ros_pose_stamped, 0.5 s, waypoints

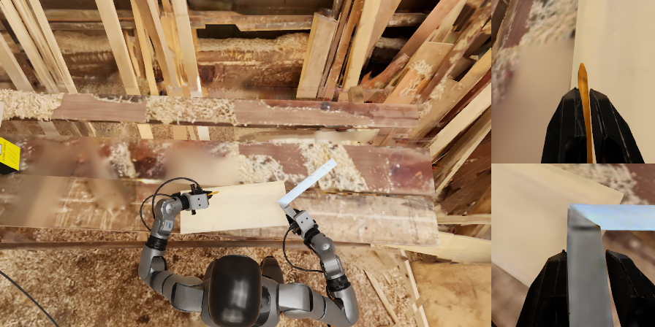R 257 -169 59, 69 50 -52, 61 -79 5, 28. L 319 123 66, 42 -71 -57, -89 -20 -40, 7. Camera 75 -4 1100, 33 0 -94, 2 -100 1
right_pose: {position: {x: 0.2568, y: -0.1693, z: 0.0590}, orientation: {x: -0.821, y: -0.294, z: -0.471, w: 0.136}}
right_gripper: {position: 0.0277}
left_pose: {position: {x: 0.3189, y: 0.1235, z: 0.0665}, orientation: {x: 0.633, y: -0.621, z: 0.447, w: 0.119}}
left_gripper: {position: 0.0068}

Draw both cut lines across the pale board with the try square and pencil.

right_pose: {position: {x: 0.2429, y: -0.1388, z: 0.0571}, orientation: {x: -0.796, y: -0.358, z: -0.456, w: 0.173}}
right_gripper: {position: 0.0000}
left_pose: {position: {x: 0.3246, y: 0.1283, z: 0.0683}, orientation: {x: 0.587, y: -0.678, z: 0.433, w: 0.091}}
left_gripper: {position: 0.0000}
